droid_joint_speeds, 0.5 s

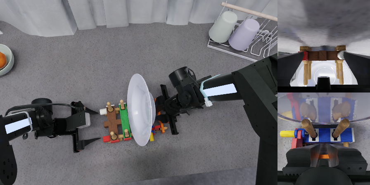R joints 8 125 56 -9 -32 108, 336 -110 39, 7 56 -83, 99 -12 0, 15. L joints 1 141 78 -30 58 99, 363 97 27, -9 -84 -53, 99 -12 2, 88. Camera 157 6 756, 36 -11 -92, -29 -96 1

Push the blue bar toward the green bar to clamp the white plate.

[0.00, 0.00, 0.00, 0.00, 0.00, 0.00, 0.84, 0.00, 0.00, 0.00, 0.00, 0.00, 0.00, 0.00]
